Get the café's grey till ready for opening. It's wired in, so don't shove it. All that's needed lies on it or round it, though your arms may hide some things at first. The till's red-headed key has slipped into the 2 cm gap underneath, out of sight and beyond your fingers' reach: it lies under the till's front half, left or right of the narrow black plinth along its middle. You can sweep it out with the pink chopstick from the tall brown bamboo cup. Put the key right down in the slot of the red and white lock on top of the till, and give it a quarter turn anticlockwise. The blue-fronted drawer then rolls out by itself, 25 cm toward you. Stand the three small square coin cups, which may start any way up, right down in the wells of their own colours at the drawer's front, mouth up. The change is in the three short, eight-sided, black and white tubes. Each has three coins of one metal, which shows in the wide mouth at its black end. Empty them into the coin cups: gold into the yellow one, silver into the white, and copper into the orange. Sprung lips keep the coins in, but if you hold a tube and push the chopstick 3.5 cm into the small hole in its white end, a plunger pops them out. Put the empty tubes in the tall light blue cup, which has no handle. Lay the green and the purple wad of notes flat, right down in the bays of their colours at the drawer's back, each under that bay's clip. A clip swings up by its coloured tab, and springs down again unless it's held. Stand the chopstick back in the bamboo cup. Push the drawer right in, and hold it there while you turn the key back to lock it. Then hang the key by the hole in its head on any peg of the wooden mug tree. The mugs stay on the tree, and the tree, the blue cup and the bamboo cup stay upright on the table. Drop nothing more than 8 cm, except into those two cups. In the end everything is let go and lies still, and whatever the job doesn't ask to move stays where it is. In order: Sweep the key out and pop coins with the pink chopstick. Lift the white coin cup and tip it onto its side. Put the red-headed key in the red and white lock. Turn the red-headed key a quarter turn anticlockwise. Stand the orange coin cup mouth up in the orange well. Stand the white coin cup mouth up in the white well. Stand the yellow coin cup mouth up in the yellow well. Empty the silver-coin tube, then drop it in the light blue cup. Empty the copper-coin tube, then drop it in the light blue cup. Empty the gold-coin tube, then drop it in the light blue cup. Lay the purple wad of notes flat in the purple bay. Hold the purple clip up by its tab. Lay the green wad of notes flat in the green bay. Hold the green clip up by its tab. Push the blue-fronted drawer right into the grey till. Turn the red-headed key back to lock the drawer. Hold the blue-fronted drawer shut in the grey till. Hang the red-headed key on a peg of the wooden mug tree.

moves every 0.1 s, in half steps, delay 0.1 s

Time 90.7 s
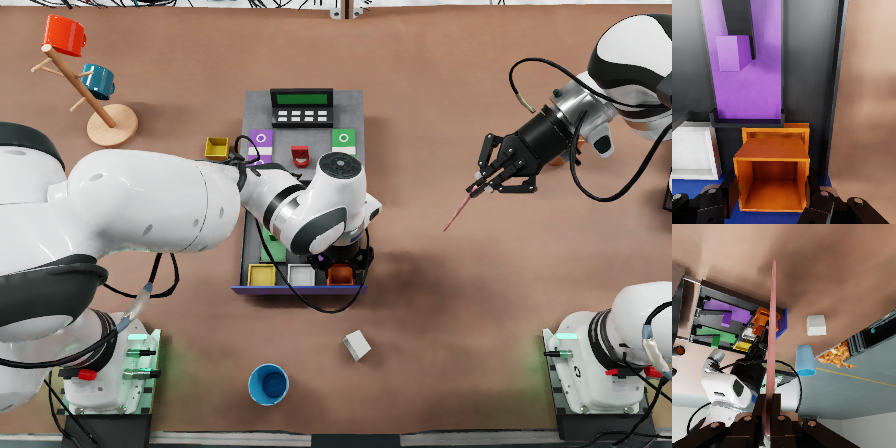C569 R559682334432563462550502413007e628591253 L501745312501597475600499500056e421602288

hold
hold
hold
hold
hold
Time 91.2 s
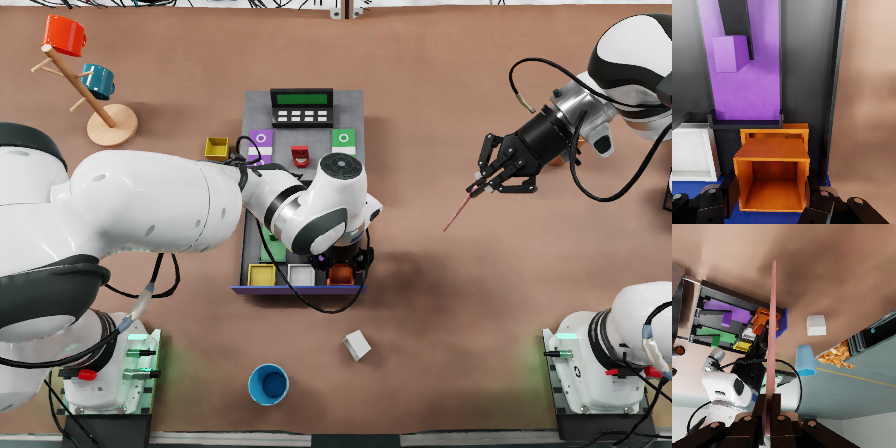C569 R559682334432563462550502413007e628591253 L501746312500597475600499500056e422602288

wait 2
L502500500
L504500502
L504500502
hold
L500506500
L500512500
L500512500
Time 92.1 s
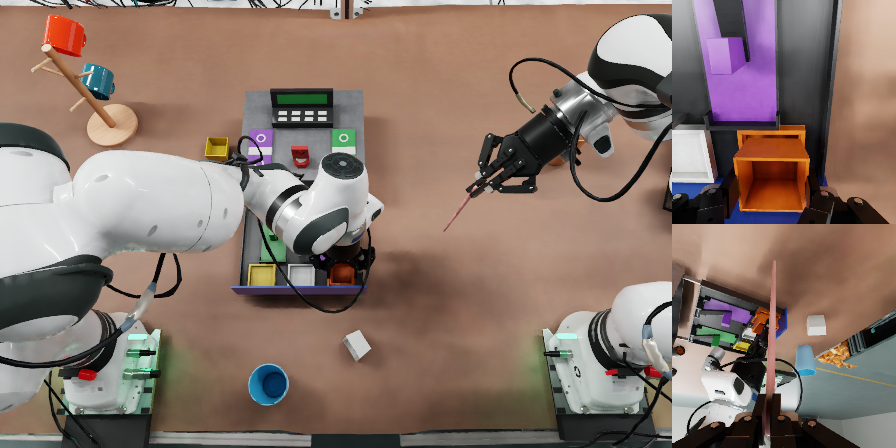C569 R559682334432563462550502413007e628591253 L502746312500597475600499500056e422603288

L500514500
L502516502
L502512502
L502508502
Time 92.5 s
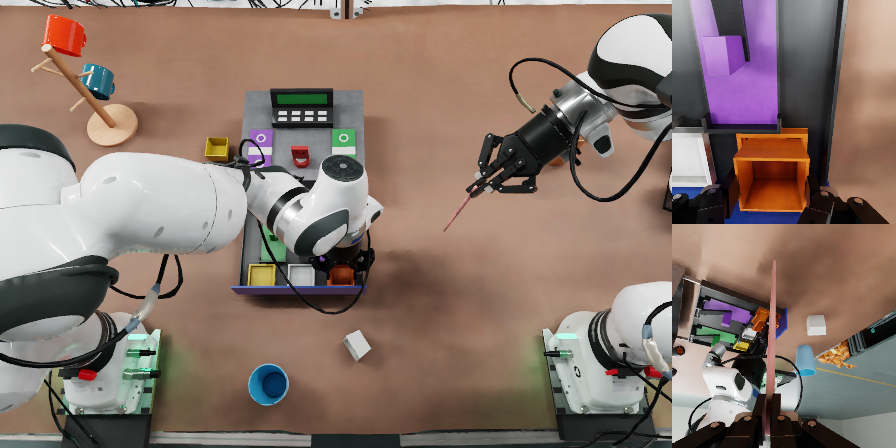C569 R559682334432563462550502413007e628591253 L501748312500597475600500500056e423604288

L502504502
hold
hold
hold
hold
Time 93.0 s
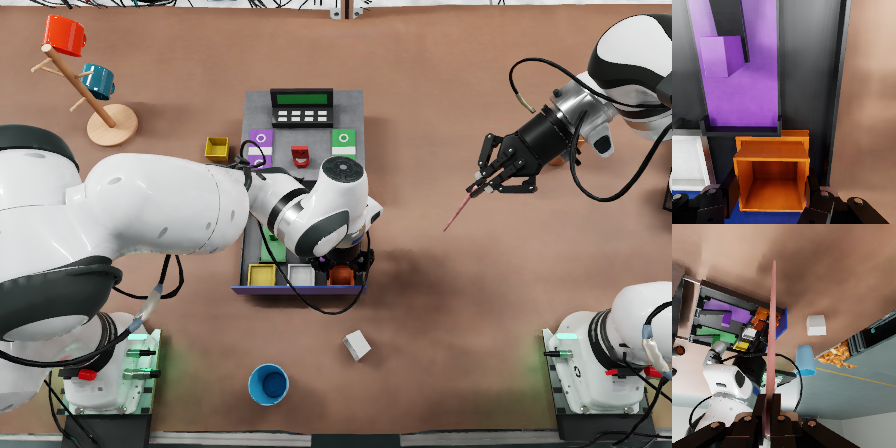C569 R559682334432563462550502413007e628591253 L501749312500597475600500500056e424604289

hold
hold
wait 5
L504500500500500500514
L504500500500500500510
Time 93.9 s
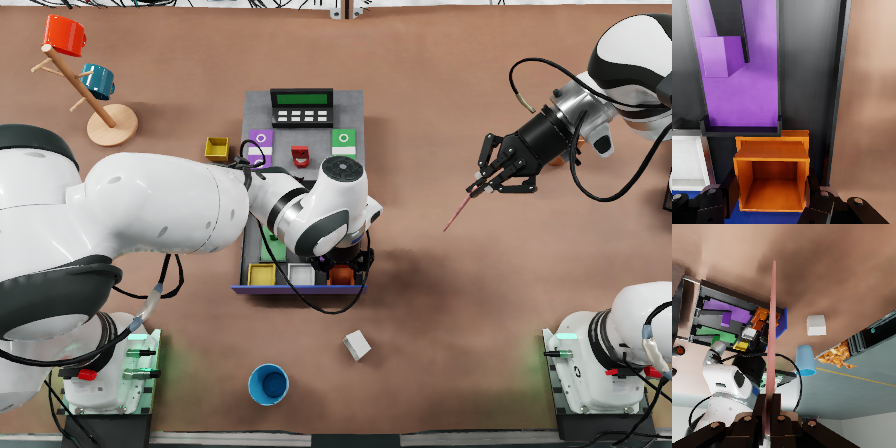C569 R559682334432563462550502413007e628591253 L501749312500597475600500500056e424604289

L504500500500500500510
hold
L494502498
L494502498
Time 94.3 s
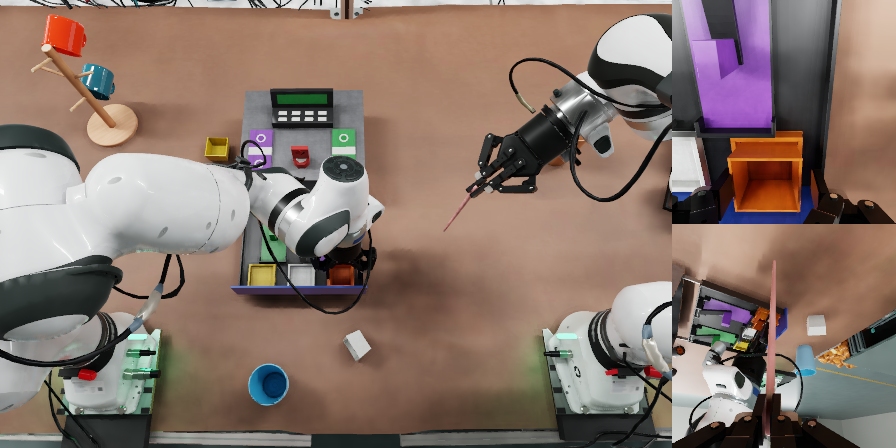C569 R559682334432563462550502413007e628591253 L502749312501597475600499500066e424604289

L494502498
L494500498
L494500498
L496498498
L496496498
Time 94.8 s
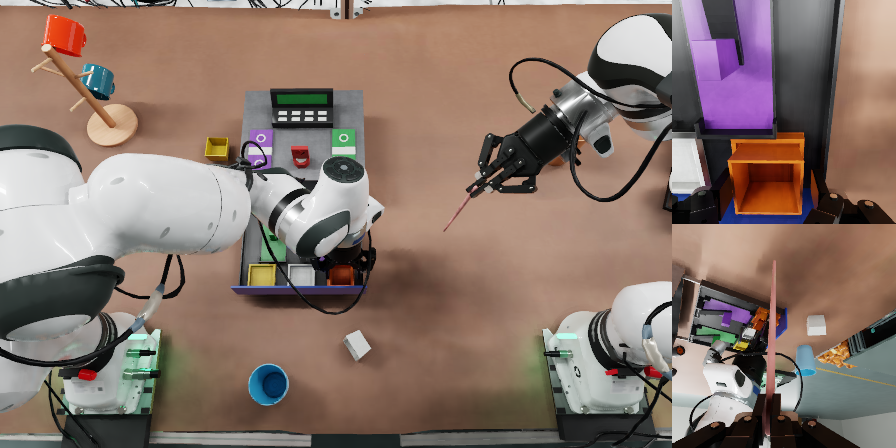C569 R559682334432563462550502413007e628591253 L502749312501597475600499500066e424604289

L496456496504504498500
L498416492508508496500
L496382482520520490500
L490358470530530486500
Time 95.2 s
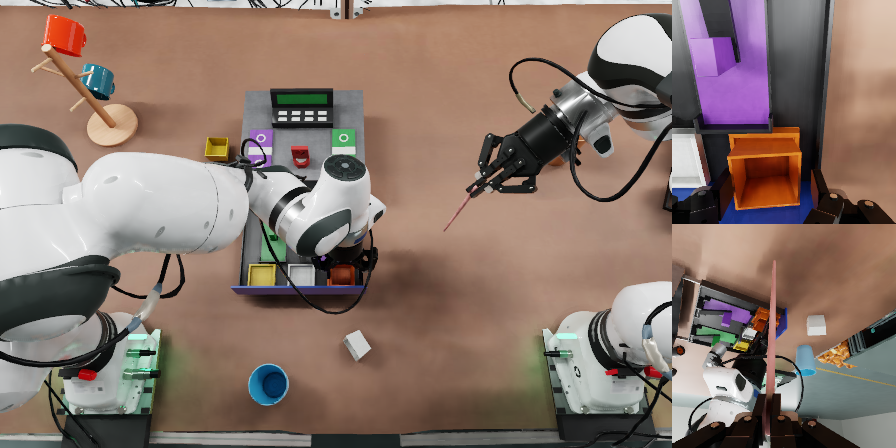C569 R559682334432563462550502413007e628591253 L504745312501597476600498497066e422603288

L480360454536532484509
L472372442538534482509
L470398436538534480508
L470418434538534478500
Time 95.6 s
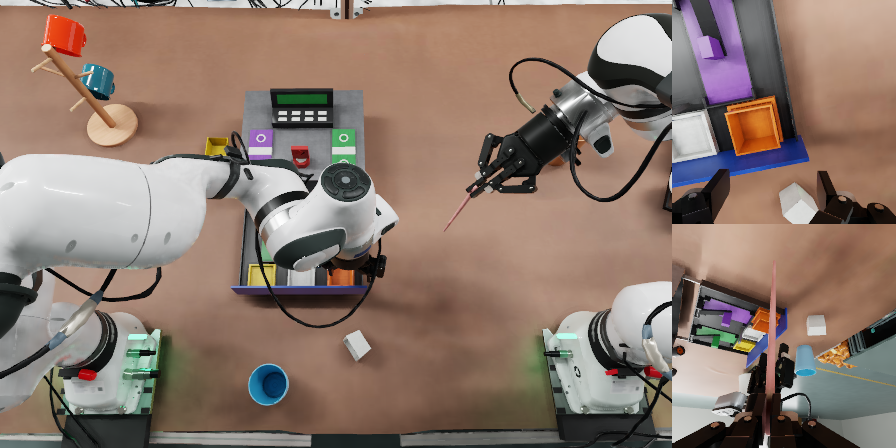C569 R559682334432563462550502413007e628591253 L506727306506599491597493479075e409594283

L474442430538536478500
L478456426536536476500
L482472420536536476500
L484484416534538476500
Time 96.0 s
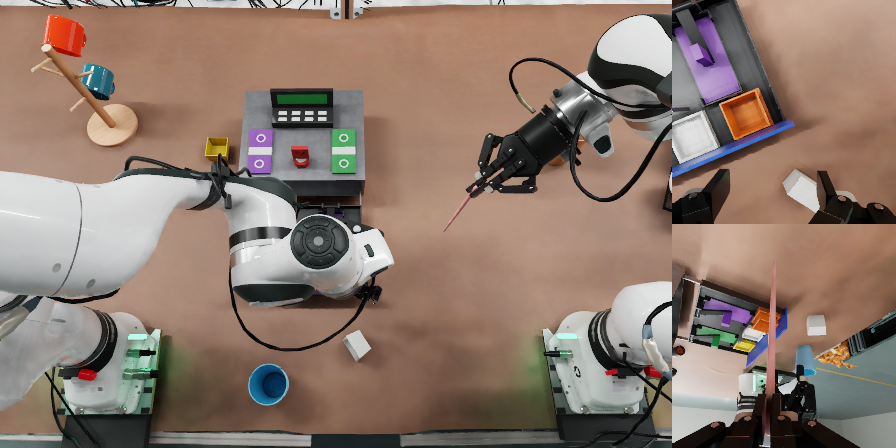C569 R559682334432563462550502413007e628591253 L505719297515599508591490459074e398590279

L484500416534538476500
L484512416532538476500
L486530418532538476500
L488544420530538476500
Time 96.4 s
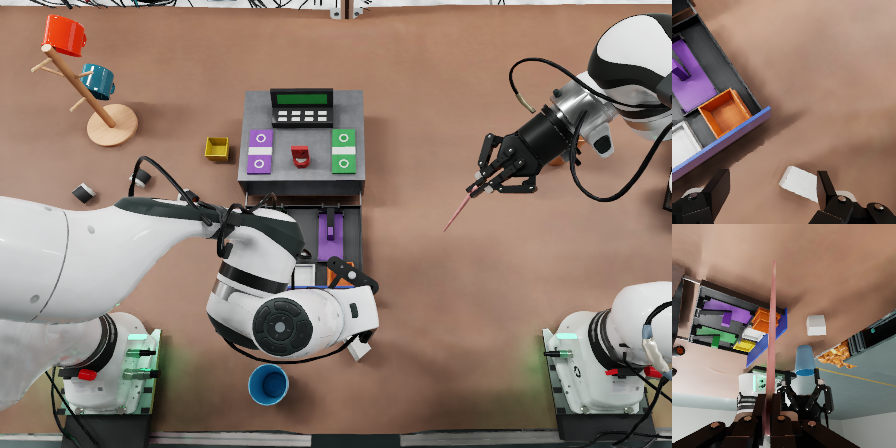C569 R559682334432563462550502413007e628591253 L505720287527593523580492440074e395589277

L490562426528538478500
L494574434522536482500
L498576442516530486500
L502570450512524490500
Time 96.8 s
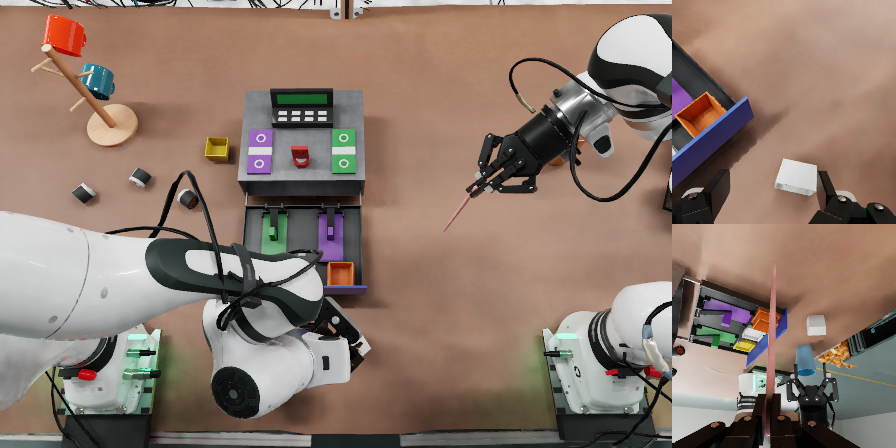C569 R559682334432563462550502413007e628591253 L504727279542585533567495426074e399590276

L508558458510520492500
L508546466510518492500
L508536470508516492500
L504528474506512492500
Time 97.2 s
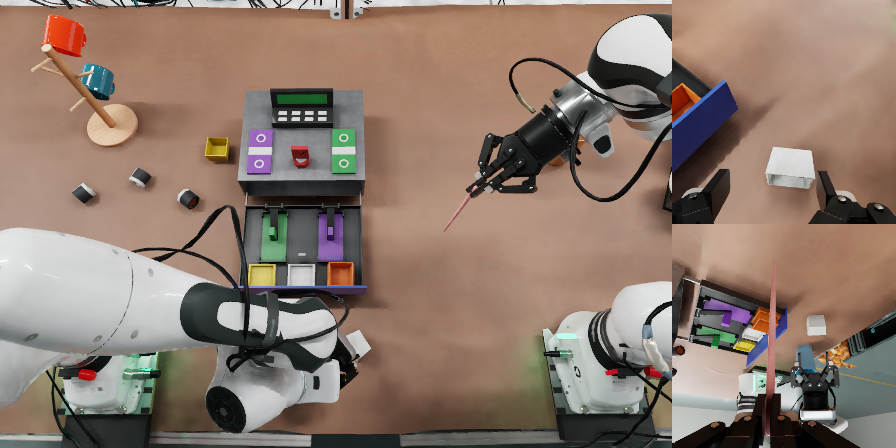C569 R559682334432563462550502413007e628591253 L504736276548581534560498420074e407593274

L502524476506512494500
L502520476506510494500
L500520476504510494500
L500522476504510494500
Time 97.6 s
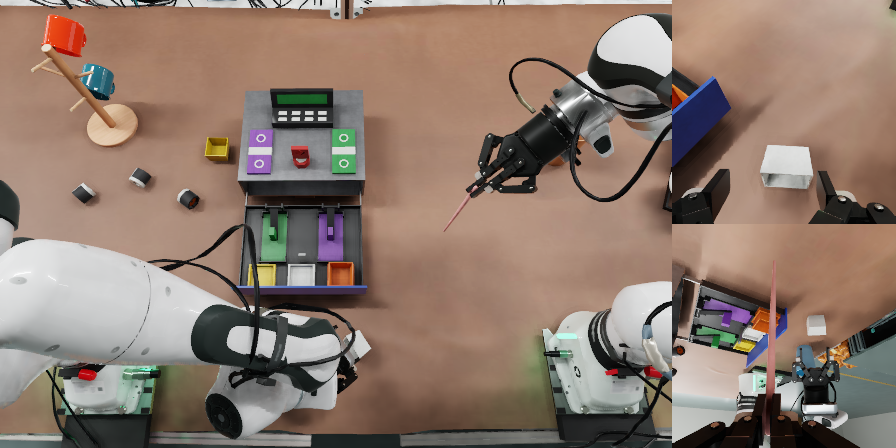C569 R559682334432563462550502413007e628591253 L505740275550579535557500418074e410595273

L498520476502510494500
L498516478502508496500
L498510478500506496500
L498504480500506496500e504502502
